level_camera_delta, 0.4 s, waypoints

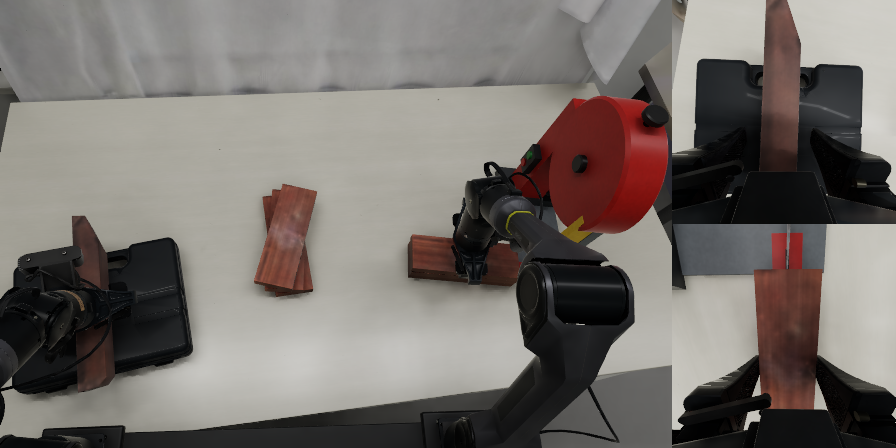R 330 814 351, 16 99 -2, -6 -1 -100, 70. L -315 778 222, -10 94 33, 97 1 26, 85. Camera 869, 9 89 44, 99 -10 0

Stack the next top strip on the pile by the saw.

R503503500500500499480 L500500500499500500501
